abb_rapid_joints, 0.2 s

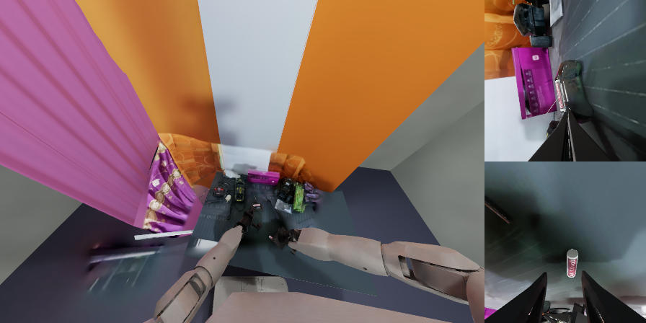R joints -34 -45 95 87 123 28 12, 366 -147 37, 22 23 -95, -75 66 -1, 41. L joints 9 10 -43 -48 -73 -1 -21, 539 -16 36, 79 -50 -35, -30 18 -94, 2. Torso joints -275. Base. Camera 159 61 994, 66 0 -75, 0 -100 0
T_ROB_R: MoveAbsJ [-33.7,-45.2,95.2,86.8,123.0,27.6,12.5], vmax, fine, tool0;
T_ROB_R: g_MoveTo 41.1;
T_ROB_L: MoveAbsJ [8.6,9.8,-43.1,-48.2,-73.3,-0.7,-20.8], vmax, fine, tool0;
T_ROB_L: g_MoveTo 1.8;
Set_torso [-275.0];
Set_base [0.0,0.0,0.0];

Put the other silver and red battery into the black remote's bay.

T_ROB_R: MoveAbsJ [-33.3,-44.6,95.3,85.7,123.0,26.9,11.9], vmax, fine, tool0;
T_ROB_R: g_MoveTo 42.3;
T_ROB_L: MoveAbsJ [8.6,10.0,-43.2,-47.8,-73.4,-0.6,-19.3], vmax, fine, tool0;
T_ROB_L: g_MoveTo 2.9;
